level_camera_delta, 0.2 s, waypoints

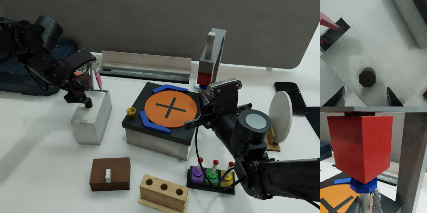R 112 426 476, -35 -1 94, 94 0 35, 8. L -218 459 515, 32 91 28, 65 0 -76, 42. Camera 606, 0 70 72, 100 0 0

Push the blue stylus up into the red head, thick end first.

R500474499507500501492 L500500500500500500501
